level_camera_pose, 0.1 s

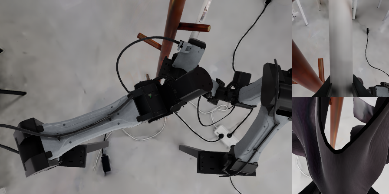R 243 950 208, -64 68 37, 39 -13 91, 35. L 114 588 225, 32 50 81, 93 0 -37, 20. Camera 1833, 0 98 17, 100 0 0
R561737302436568537539487591035 L529647306532550581593500463020

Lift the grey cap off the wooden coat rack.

R561737302436568537539487591000 L527649306534550580592502460000
